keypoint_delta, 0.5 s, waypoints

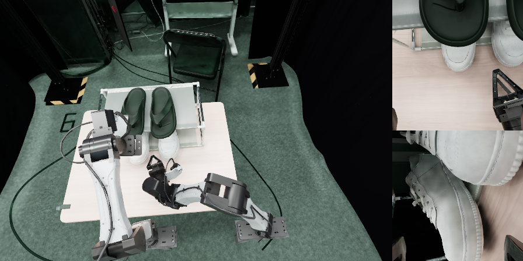R -190 911 373, -32 31 89, 16 95 -27, 77. L -264 680 349, -12 87 48, 99 10 6, 98. Camera 995, -1 86 51, 100 1 0

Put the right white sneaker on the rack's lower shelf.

R500481502505482502495494507 L500500500505501501496500500
